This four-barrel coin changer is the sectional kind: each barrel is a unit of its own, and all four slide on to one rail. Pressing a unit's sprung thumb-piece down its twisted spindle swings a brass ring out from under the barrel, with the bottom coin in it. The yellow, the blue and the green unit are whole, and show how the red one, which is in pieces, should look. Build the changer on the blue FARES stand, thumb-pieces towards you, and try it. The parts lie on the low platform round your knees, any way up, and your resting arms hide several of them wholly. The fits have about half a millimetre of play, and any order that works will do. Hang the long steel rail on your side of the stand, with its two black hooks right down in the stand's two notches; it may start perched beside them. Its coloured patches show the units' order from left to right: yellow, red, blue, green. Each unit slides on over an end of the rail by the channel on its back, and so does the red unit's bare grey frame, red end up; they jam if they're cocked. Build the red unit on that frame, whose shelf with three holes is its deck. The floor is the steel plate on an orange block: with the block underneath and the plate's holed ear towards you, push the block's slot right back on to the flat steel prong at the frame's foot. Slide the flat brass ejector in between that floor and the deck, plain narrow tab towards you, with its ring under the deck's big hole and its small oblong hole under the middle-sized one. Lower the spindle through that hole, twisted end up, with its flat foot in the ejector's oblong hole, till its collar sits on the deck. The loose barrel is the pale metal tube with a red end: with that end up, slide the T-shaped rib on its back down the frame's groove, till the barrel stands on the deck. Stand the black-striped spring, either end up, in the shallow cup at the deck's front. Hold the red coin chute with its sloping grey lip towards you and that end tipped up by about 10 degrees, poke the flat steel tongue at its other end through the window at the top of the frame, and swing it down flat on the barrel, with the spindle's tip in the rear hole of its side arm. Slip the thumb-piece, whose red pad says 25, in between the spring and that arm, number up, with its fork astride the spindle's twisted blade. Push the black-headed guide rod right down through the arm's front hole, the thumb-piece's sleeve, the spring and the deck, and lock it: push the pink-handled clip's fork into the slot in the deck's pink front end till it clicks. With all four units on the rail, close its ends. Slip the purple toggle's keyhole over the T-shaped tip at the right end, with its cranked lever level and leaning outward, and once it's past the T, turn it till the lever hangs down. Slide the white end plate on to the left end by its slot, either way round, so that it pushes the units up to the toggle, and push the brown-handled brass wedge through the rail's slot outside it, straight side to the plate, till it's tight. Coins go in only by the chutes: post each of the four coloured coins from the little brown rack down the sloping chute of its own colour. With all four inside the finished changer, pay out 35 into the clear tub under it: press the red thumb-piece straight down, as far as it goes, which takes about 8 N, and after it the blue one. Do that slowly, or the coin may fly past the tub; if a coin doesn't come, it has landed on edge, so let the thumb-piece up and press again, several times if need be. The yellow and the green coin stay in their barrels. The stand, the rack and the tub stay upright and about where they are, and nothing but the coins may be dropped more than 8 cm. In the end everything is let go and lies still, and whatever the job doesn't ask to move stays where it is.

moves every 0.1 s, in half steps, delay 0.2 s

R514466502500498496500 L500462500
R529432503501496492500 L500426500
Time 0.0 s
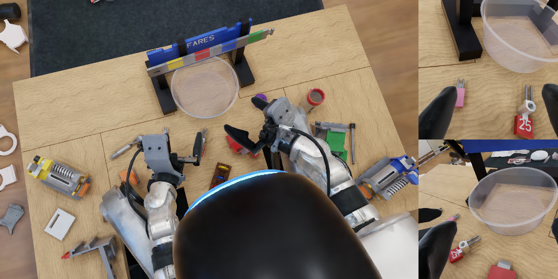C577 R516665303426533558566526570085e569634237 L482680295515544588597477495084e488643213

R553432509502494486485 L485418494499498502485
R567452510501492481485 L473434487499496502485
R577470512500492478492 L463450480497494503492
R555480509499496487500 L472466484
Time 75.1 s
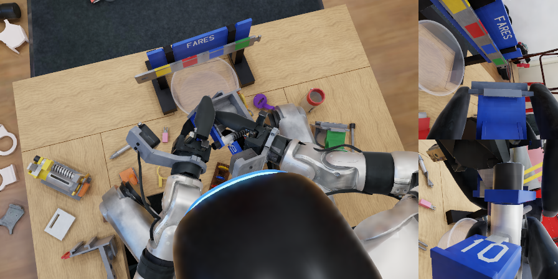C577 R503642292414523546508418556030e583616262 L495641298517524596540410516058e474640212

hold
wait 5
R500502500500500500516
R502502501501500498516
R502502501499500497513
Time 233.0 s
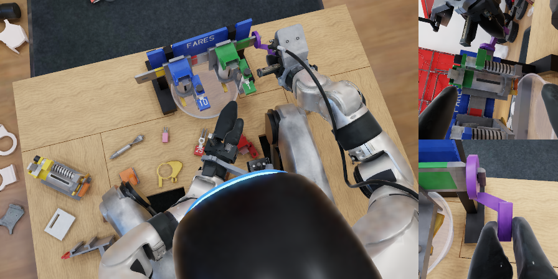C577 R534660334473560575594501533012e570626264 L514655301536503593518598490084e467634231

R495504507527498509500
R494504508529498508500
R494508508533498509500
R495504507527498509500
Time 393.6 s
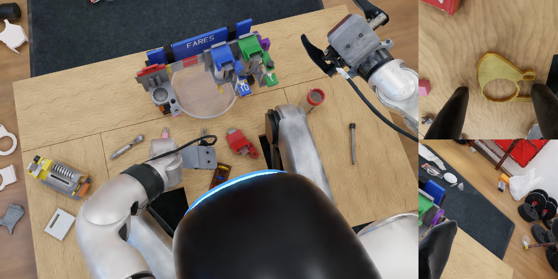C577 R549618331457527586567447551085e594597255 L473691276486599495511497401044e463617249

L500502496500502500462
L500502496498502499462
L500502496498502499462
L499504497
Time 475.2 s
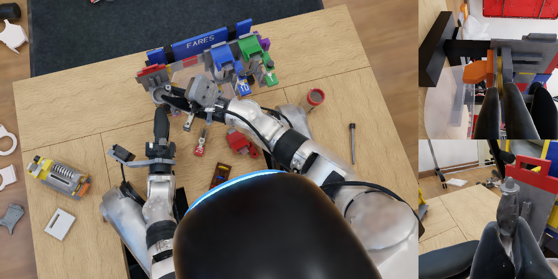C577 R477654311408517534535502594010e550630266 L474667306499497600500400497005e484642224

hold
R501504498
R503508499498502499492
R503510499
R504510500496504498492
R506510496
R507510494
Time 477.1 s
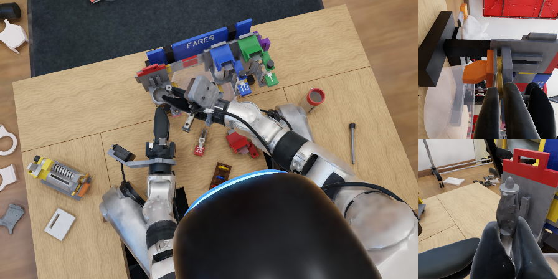C577 R477655311409518536537504593010e550630265 L474667306499497600499400497005e484642224

R500504496
R502504496
R502504496
R500504496
R500504496
R502504496
R502504496
R500504496
R502504496
R502504496
R500504496
R500504496
R502504496
R502504496
R500504496
R502504496
R502504496
R500504496
R500504496
R502504496
R502504496
R502504496
R500504496
R499506497500496500492
R499508497498494499492
R499512497498486499492
R499512497498482499492
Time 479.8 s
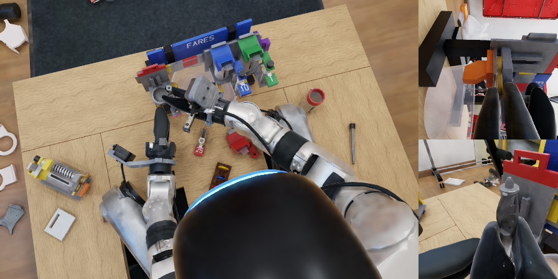C577 R477656311408518534535503594010e549630266 L474667306499497600499400497005e484642224

R501514498496502498492
R503514503496526498492
R503514503497520497492
R500514500498498495492
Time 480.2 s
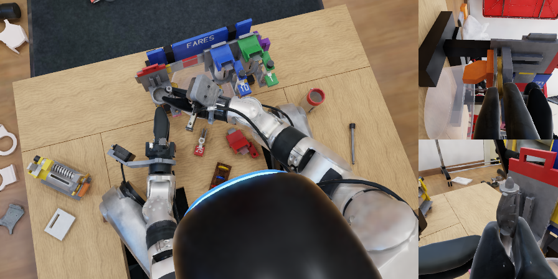C577 R477656311408516535536504593010e548629266 L474667306499497600500400497005e484642224

R499514497498492495492
R500500500500500500492
R500500500500500500492
hold
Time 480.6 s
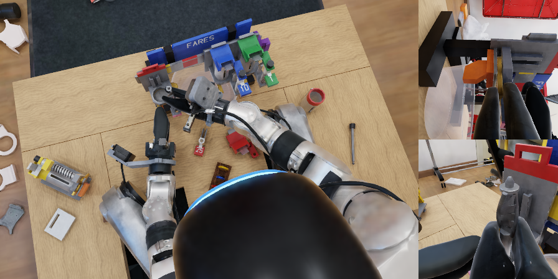C577 R477657311408517535536503593009e548630265 L474667306499497600500400497005e484642224

hold
hold
hold
L500500500500500500514
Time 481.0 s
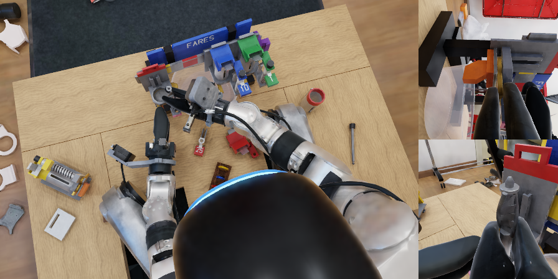C577 R477657311408517535536503593009e548630265 L474667306499497600500400497005e484642224

L500500500500500500508
hold
hold
hold
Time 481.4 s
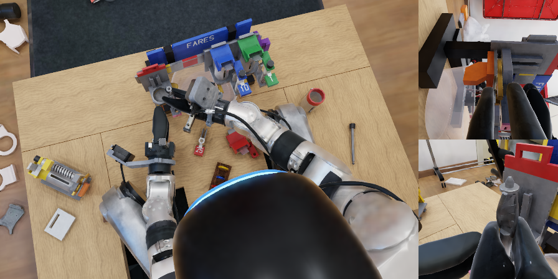C577 R477657311408517534535503593009e548630265 L473667306498498600500400498013e484642224

hold
L502500494
L501502487
L500502478
L501502472
L501500472
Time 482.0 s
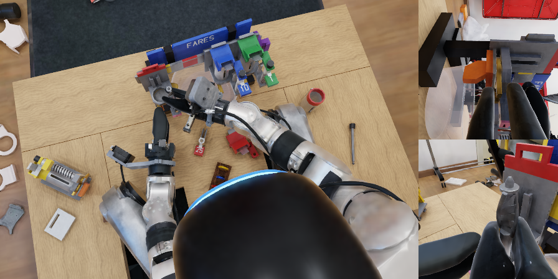C577 R477657311408517534535503593009e548630265 L473667303498497600500400497013e485642221

L499500476
L499502480
L499502480
L499504480
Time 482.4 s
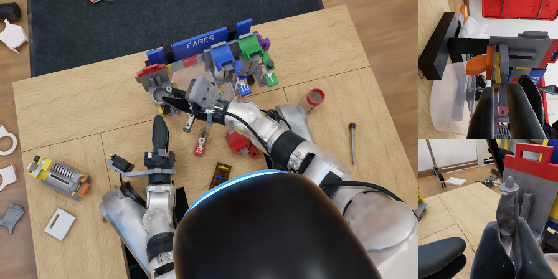C577 R477657311408517534535503593009e548630265 L473667299498497600500400497013e485643218

L499504480
L501504483
L501502487
L499502493
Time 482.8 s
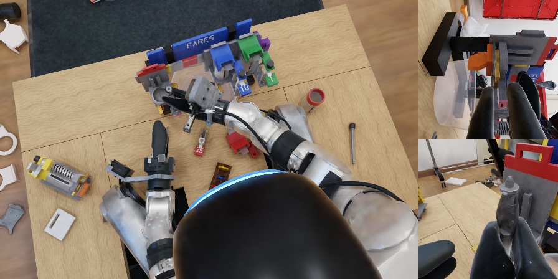C577 R477657311408517534535503593009e548630265 L473667297498497600500400497013e486643215

L500504496
L500506496
L500506496
L500506496
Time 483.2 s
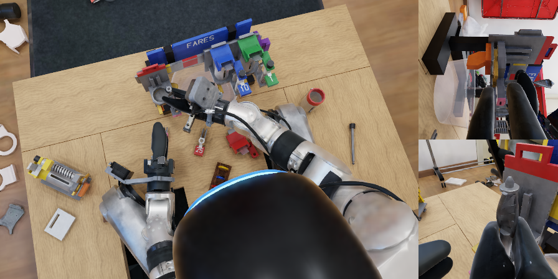C577 R477657311408517534535503593009e548630265 L473667296498497600500400497013e486643215

L500506496
L500506496
L502504496
L502504496
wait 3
R500500500500500500514
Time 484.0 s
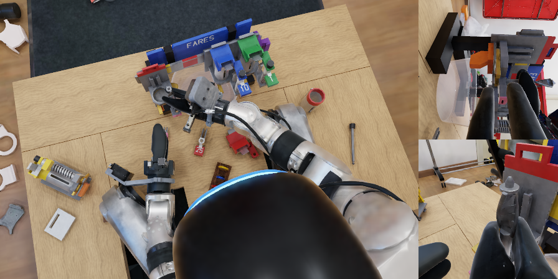C577 R477657311408517534535503593010e548630265 L473667296498497600500400497013e486643214

R500500500500500500509
R500500500500500500505
hold
hold
hold
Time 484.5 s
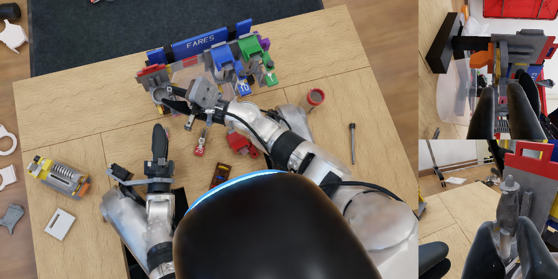C577 R477657311408518534536503593018e549630265 L473667296498497600500400497013e485643214

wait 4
R505496498 L497492501498506514500
R513496495 L493484501497512529500
R526494489 L491480501497516540500
R535494484 L492480499496516542500
R537490461498496504540 L494482500495516539500
R535488441499492508540 L492484499496514537500
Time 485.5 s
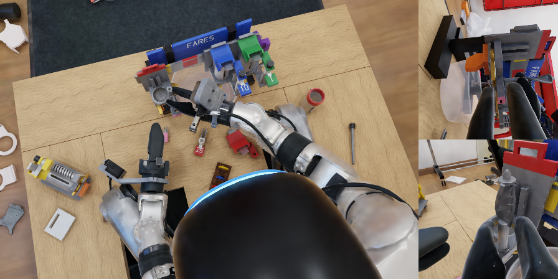C577 R483657309408518534535502594024e555631263 L471664296508500600521402499013e482642212

R525486443499492508529 L494488500497510529500
R534486449501496507510 L492490499495508528500
R546490450503500508500 L488488497494506530500
R550494451504502506500 L488488497496506531500
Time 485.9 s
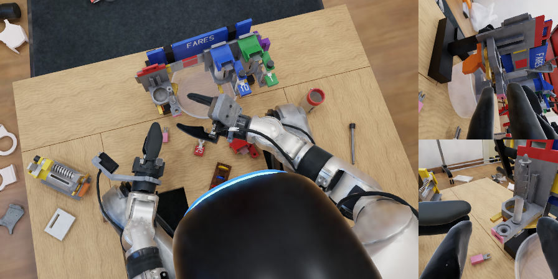C577 R490657299406516531532504595059e564632256 L471663295515506599538408500013e478642211

R557490471506508502500 L486488497497506529500
R569490489507516499500 L482490497497504529500
R580492500508520497500 L478490495496504531500
R554490505507514499500 L484492498498502521500
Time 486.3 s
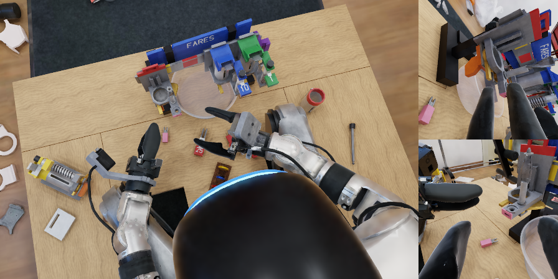C577 R501657294409516537538503592059e573631250 L469661294518511598553415500013e475641209

R555488507508514497500 L480490496498502521500
R568488508507518492500 L474490496496500524500
R586490507509522489500 L468488493496500531500
R558488506507514494500 L476488496498500521500
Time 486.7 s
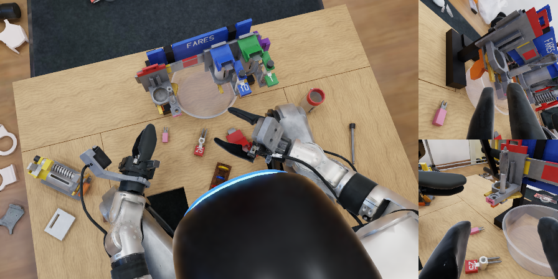C577 R511656294412517545545498589059e579628246 L467661294519515597562422500013e473640208

R558484506507514494500 L474488496498498521500
R571484507508516490500 L468488493496498524500
R586480507510520487500 L463484491496498531500
R560482507507514492500 L470486494499498523500
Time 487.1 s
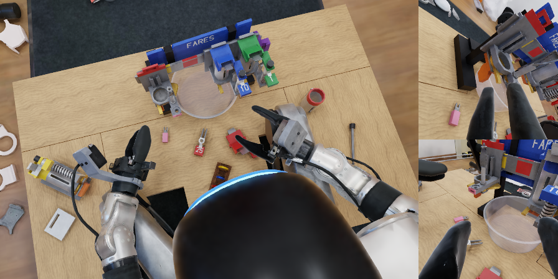C577 R524654295419521554554491584059e585622241 L463660292517521596573432501013e470639207

R557486519506514492500 L466484495499496523500
R568494530505518487500 L457482493498494527500
R584496537506522485500 L450478490498494532500
R563498526505516489500 L464482494500494522500
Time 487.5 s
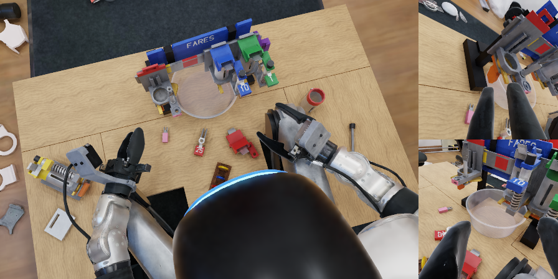C577 R534652298425523562559483579059e589618238 L459658291514525596582443503013e467637205

R563504530501518492500 L464480494500494522500
R572510536497522492500 L457476493500494526500
R587516542496528490500 L452472491498494532500
R568512530495522491500 L462478493499494523500
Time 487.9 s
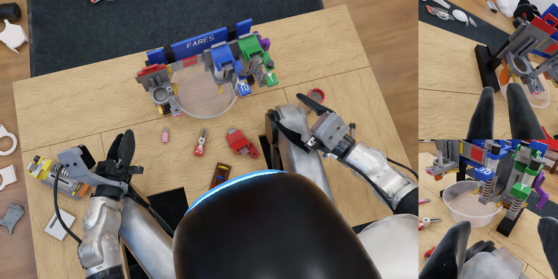C577 R542652303431524568565480574059e591616238 L456657290511528595588452504013e465636204

R567522525489524495500 L458474492499494528500
R576534527483528499500 L448468490499492534500
R573536523483528499500 L448468490500492532500
R567548516480526501500 L452464491500492532500
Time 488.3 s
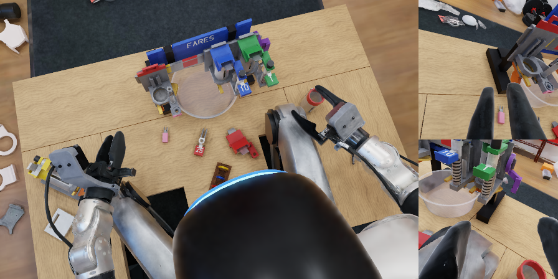C577 R553656308442530575575484564059e591616239 L450654288504532595595468506013e462633202

R562560512477526499500 L448460490499492534500
R561564510477526499500 L451460488500492532500
R556572501472524499500 L451458488502492533500
R550582494469522502500 L450454490500492537500
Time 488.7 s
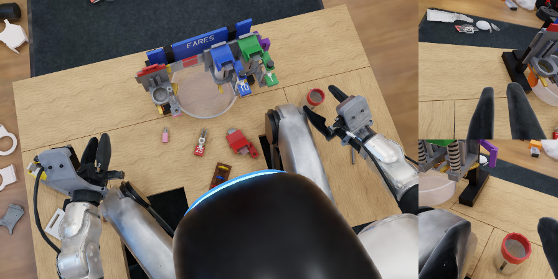C577 R560664311451538579583492556059e588619241 L444650286497534594598484508013e459630200

R545576490471520501500 L452452491501492535500
R537550489481514499500 L451446488501490539500
R528526490491508496500 L447438487502490544500
R521512491494504498500 L448432490503490546500
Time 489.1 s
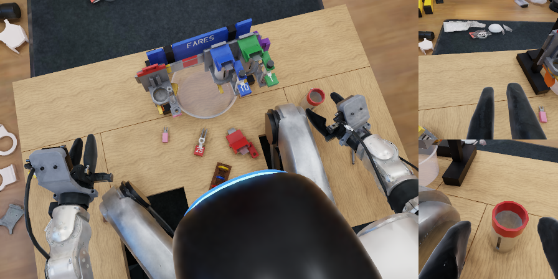C577 R564674311456546577587500549059e586622242 L440645284491535593600500510013e457627198

R518508492 L454434492502492542500
R518506494 L460442492503492536500
R518504494 L468456493505492524500
R518504494 L472460495505492519500
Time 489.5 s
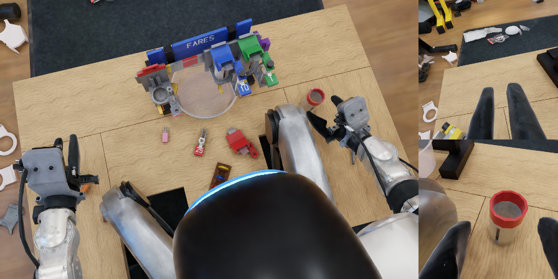C577 R564675311456547577587501549059e586622242 L434637283482533593597523511013e454624197

R518504494 L474460496505494519500
R518504494 L474460496504494521500
R518504494 L474462494504494521500
R518504494 L476460495505494519500
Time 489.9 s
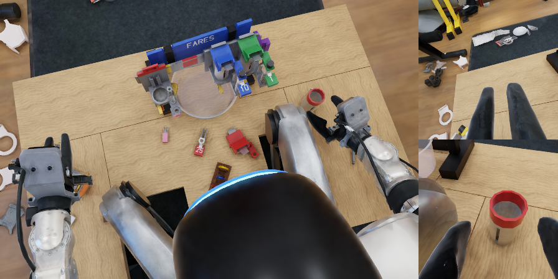C577 R564675311456547577587501549059e585622242 L433634282478531592594531512013e453622196

R518504494 L476460496505494519500
R518504494 L476460496505494519500
R518504494 L476468496505494515500
R514502497 L480472496504494510500
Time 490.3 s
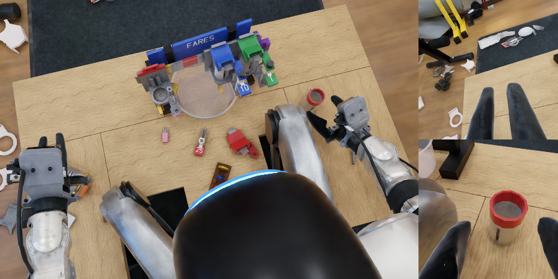C577 R564675311456547577587501549059e586622242 L432631282476529592592537513012e453621196

R511502500 L482476497505494509500
R509500499 L482478497505494509500
R509500499 L482478497505496509500
R508500501 L482478497503496508500
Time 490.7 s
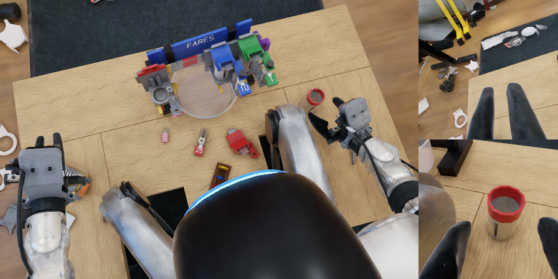C577 R565675310457548576587501549059e586622242 L431631282475529592591538513012e452620196

R508500501 L481478499504496506500
R509500499 L481478499504494506500
R509500499 L483478499506494507500
R508500501 L481478499506494507500
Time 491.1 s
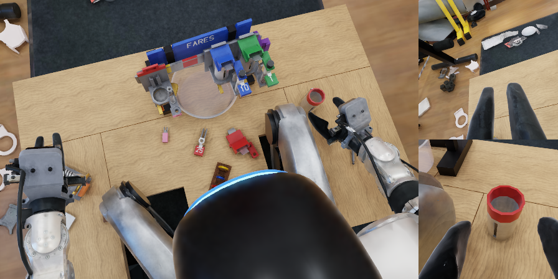C577 R565675310457548576587501548059e586622242 L431631282475529592591539513012e452620195

R508500501 L483478499506496507500
R508500501 L486478498506496507500
R508500501 L484478498504496506500
R509500499 L484478498504496506500
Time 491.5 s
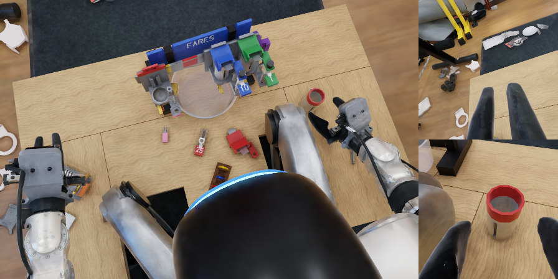C577 R565675310457548576587501548059e586622242 L431630282474529592591539513012e452620195

R506500500 L484478498504496506500
R504498500 L483478499506496507500
R504500500 L483478499504496506500
R504500500 L483478499504496506500
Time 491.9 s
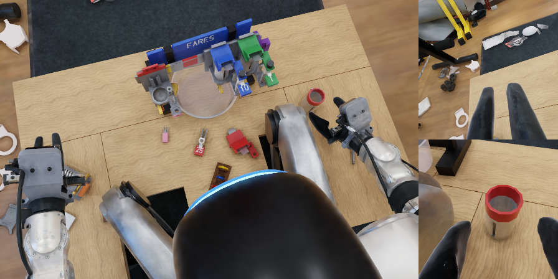C577 R565675310457548576588501548059e586622242 L431630282474529592591539513012e452620195

R504500500 L484480498504496506500
R505500498 L484478498506496507500
R505500498 L483478499506496507500
R504500500 L483478499506496507500
R504500500 L483480499504494506500
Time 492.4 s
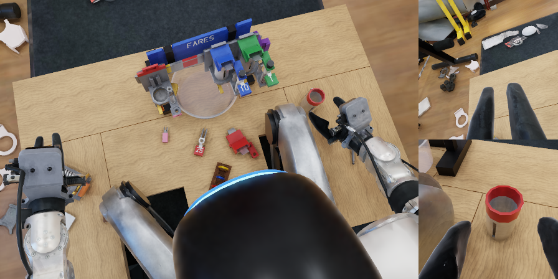C577 R565675310457548576588501548059e586622242 L431630282475529592591539513012e452620196

R504500500 L482480497504494506500
R504500500 L482480497504494506500
R507500499 L484478498506496507500
R505500498 L483478499506496507500
